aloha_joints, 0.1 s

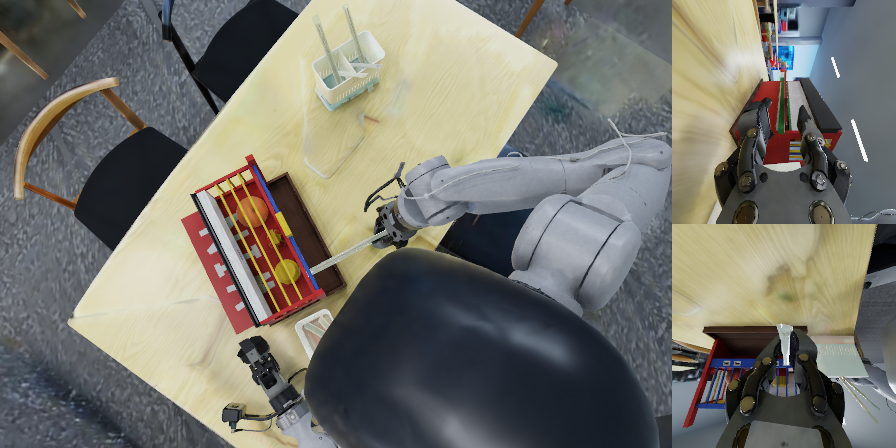R joints -107 -36 76 -135 124 21 -67, 216 -184 95, 15 31 -94, -90 44 0, 10. L joints 120 -95 -90 -91 4 -39 -18, 299 155 98, 95 -30 -1, 1 0 100, 33. Camera 196 -3 1179, 10 -13 -99, -80 -60 0
[2.094, -1.662, -1.567, -1.588, 0.068, -0.677, -0.320, 0.28, -1.863, -0.633, 1.321, -2.348, 2.171, 0.359, -1.172, 0.09]

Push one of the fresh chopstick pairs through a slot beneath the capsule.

[2.094, -1.662, -1.567, -1.588, 0.068, -0.677, -0.320, 0.27, -1.777, -0.688, 1.246, -2.332, 2.155, 0.348, -1.236, 0.07]
